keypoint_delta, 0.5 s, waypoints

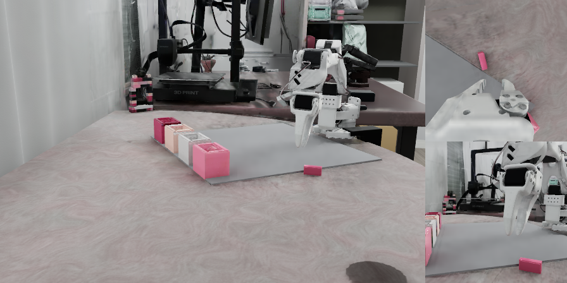R 162 205 805, -12 97 -20, -45 -23 -86, 22. Camera 271, 0 25 97, 100 0 0

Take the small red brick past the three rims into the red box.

R516516486507500526514506510
